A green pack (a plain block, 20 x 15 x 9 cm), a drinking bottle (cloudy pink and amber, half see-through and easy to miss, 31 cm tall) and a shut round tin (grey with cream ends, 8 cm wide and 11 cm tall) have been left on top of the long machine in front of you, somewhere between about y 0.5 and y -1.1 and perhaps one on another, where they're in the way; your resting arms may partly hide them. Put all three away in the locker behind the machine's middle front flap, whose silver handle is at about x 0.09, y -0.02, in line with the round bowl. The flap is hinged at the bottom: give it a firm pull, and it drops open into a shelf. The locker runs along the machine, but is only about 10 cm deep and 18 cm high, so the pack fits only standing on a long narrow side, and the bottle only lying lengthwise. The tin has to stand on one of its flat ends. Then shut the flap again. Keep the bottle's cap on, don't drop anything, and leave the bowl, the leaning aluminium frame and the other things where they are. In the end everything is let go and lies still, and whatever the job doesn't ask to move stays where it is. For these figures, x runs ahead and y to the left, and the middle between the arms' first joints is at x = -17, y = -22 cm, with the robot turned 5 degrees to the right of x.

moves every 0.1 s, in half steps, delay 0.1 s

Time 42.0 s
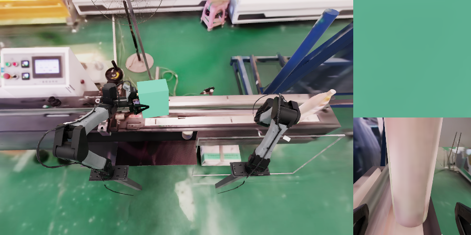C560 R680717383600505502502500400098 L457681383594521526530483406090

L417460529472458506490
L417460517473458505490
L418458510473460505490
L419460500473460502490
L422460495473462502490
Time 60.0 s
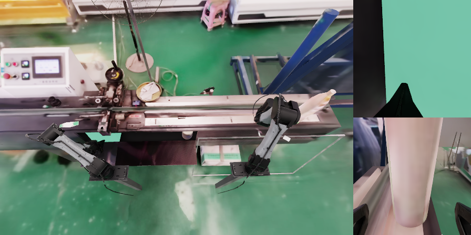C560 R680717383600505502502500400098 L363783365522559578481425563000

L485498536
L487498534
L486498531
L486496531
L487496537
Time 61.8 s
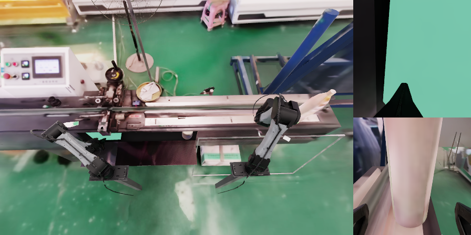C560 R684716381600504500500501400098 L364785366523561576476428565000

R548504508510496501500 L468462453509502511500
R543508513507494501500 L473460438507502513500
R546512513506494503500 L477458428507504513500
R534518511501494504500 L478466454507506515500
R531524511500494503500 L471450467510510524500
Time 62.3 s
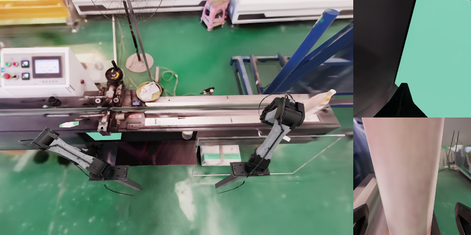C560 R691714381600504500499505400098 L362781353522560577473428564000

R533524512500494503500 L471434467512514525500
R536526509 L467428465510512527500
R534524508 L463422472512516534540
R530526509497496503500 L473416477509520534540
R527526509496496504500 L475410476509520534540
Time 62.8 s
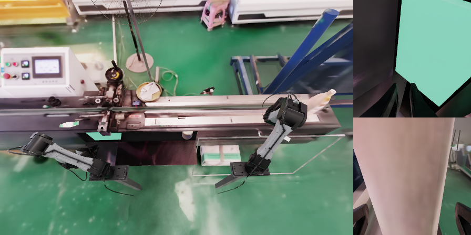C560 R697714382600504500500507400098 L361768346524559577483425564038

R526528508496496504500 L477408478509520537540
R524526507497496503500 L478408476508520538540
R524526507497496503500 L483410475508520538530
R519526507497496503500 L484440482506516531515
R513526507496496504500 L484442482503516531505
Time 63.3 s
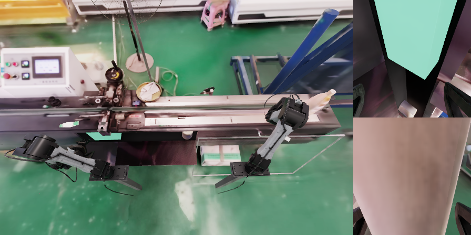C560 R700714382600504500500507400098 L359751342524559577502420560097

R507526507496496504500 L488436478502516527500
R507526507497496503500 L478428476502516530500
R507524507 L468440481502514532500
R506524506497496503460 L471452484501512531500
R506522506497496503460 L476458485499510527500
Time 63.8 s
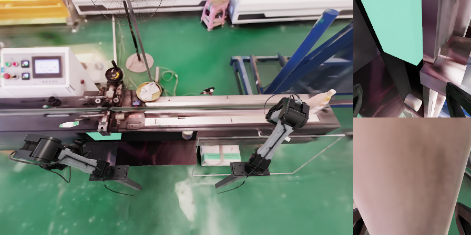C560 R700715383600505501501506400078 L361739339527558577513419557097

R507522504497496503460 L477460486498508523500
R507522504497498503460 L476466488498506520500
R507522504497498503460 L476470488498504517500
R507522504 L479472488498504517500
R507522504 L479472488498504517500
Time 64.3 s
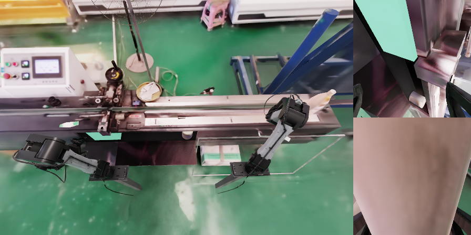C560 R700715383600505501501506400077 L361734338527559576520419556097

R507522504 L479472488498504517500
R507522504 L477474489497504514500
R506522503 L479480491497502514500
R503522503 L479486493496500513500
R501522501 L480488492497500511500
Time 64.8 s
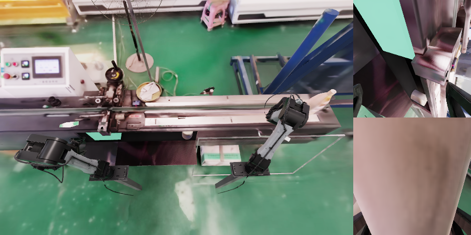C560 R701715383600505501500506400077 L361732337527560576523420555097

R501522501 L481490493496500510500
R500522500 L481490493496498510500
R500522500 L481490493497498509500
R500522500 L481490493497498509500
R500522500 L481490493497498509500
R500522500 L481490493497498509500
R499522501 L483490495497498509500
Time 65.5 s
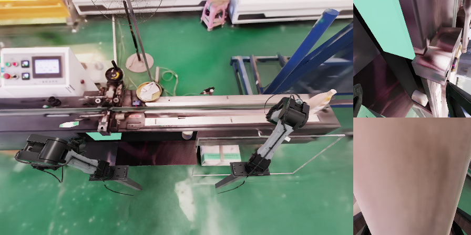C560 R701715383600505501500506400077 L360731337526560576524420555097

R500522500 L484490496497500509500
R500520500 L490492496
R500520500 L493496496
R500522500 L494496497
R499522501 L494496497
R499522501 L494496497
R500520500 L494496497
R500522500 L494496497
R499522501 L494496497
R500520500 L496496499
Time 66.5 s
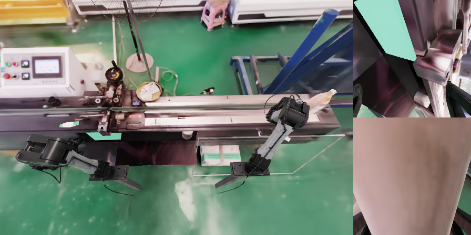C560 R701715383600505501500506400077 L359731336524561575526421556097

R499520501 L496496499
R499522501
R499522501
R500522500
R499520501
R501488501504496499490
R503456503513498493490
R493414499515496493490
R484372496515496493490
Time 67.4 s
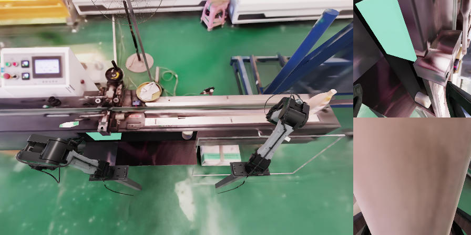C560 R701714383600507502502504400077 L358730336524562575527422556097

R456360499511494497490
R432354501513492496490
R443370501520496491490
R435380504517496491490
R453404494514502494490
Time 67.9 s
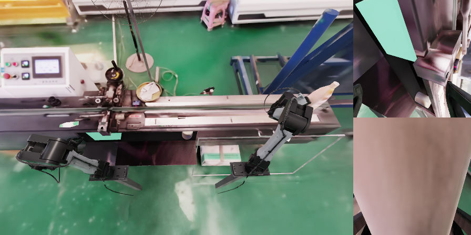C560 R694704385599512508508499400077 L358730336524562575527422556097

R439406483510502496490
R425396477510502496490
R410390472507500496490
R433392477515504493490
R434400473514504491490
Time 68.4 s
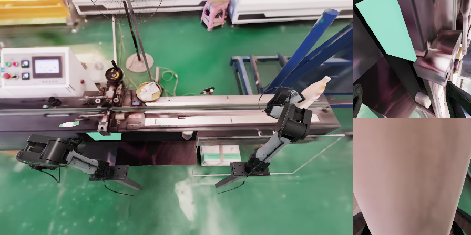C560 R680700385597522514517487402077 L358730336524562575527422556097

R429414467507502493490
R413418466500500494490
R409416479501496493490
R413416489504494490490
R422420495507494490490
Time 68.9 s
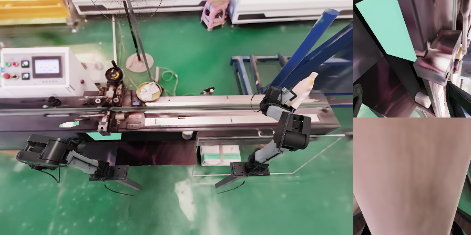C560 R664699384593530520529472408077 L358730336524562575527422556097

R425422500505494489490
R425418509507492487490
R428408514512492487490
R430396521517492486490
R428392525520492485490
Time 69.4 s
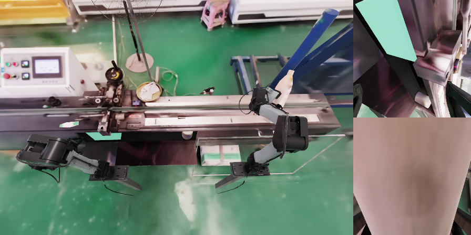C560 R644702387587539530546456423077 L358730336524562575527422556097

R427394527520490485490
R427398524518490484490
R427406524517490483490
R427412524515490484490
R452416518518498484490
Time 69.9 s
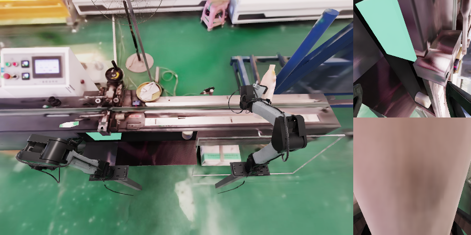C560 R628699393581542542558451436077 L358730336524562575527422556097

R452422515518496484490
R444424515515494484490
R427424518512490484490
R445424519518494484490
R447424518520494485490
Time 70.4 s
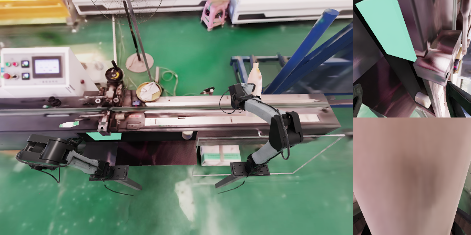C560 R614699396575544549566445449077 L358730336524562575527422556097

R441426515518492484490
R423426517515488484490
R442426514520494485490
R444426512521494487490
R439426511521492487490
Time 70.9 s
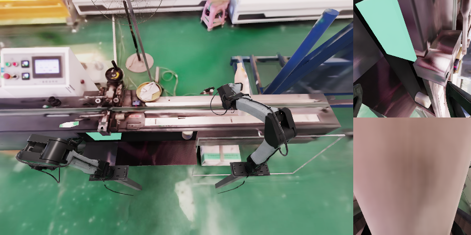C560 R601700398570546554570439462077 L358730336524562575527422556097

R422428511518486487490
R439426511522492488490
R441428510522492488490
R436430506521490490490
R421432504520486488490
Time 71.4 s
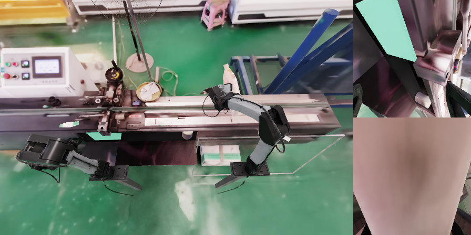C560 R586701398564548559571434476077 L358730336524562575527422556097

R438430507522490491490
R438432504522490491490
R436432500521488490490
R419434497522484488490
R435432501525488491490
